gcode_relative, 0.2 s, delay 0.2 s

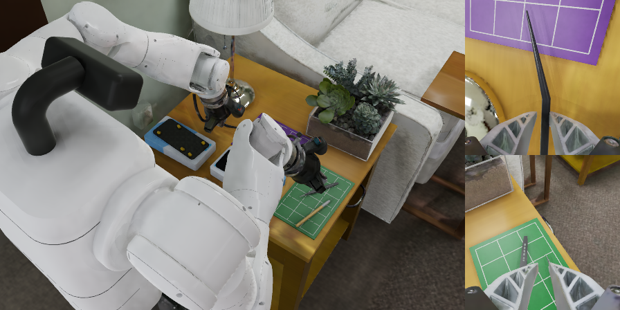R 524 -128 106, 56 -31 -77, -48 -88 0, 18. L 585 228 40, 34 8 -94, -92 -19 -35, 12. Camera -199 -396 1089, 51 38 -77, 60 -80 0

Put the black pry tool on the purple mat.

T1 G91 G1 X0.0 Y0.0 Z0.0 A0.0 B0.0 C0.0 S19.0
T2 G91 G1 X3.4 Y-23.1 Z-0.2 A0.3 B-1.0 C0.0 S0.0
